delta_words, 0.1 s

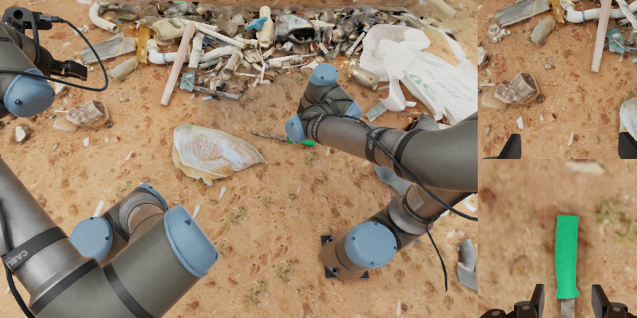R 258 906 608, 0 100 0, -19 0 -98, 48. L -436 552 533, -1 87 50, 100 3 -1, 88. Camera 989, 2 88 47, 100 -2 0

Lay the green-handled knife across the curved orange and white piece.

R left 1 down 36 near 1 tipaway 0 close 1
